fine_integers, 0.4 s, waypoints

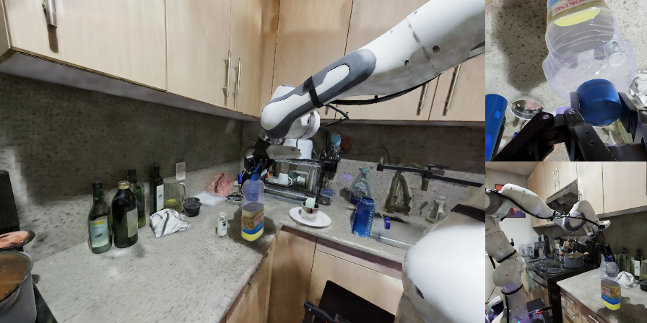R 492 -181 299, 38 -14 -91, 34 94 0, 42. Camera 146 380 468, 58 -80 -17, -80 -59 7
49182,-18111,29906,4653,26870,-1034,4206

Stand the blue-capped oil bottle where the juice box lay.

52603,-19829,27993,4643,26691,-1083,262
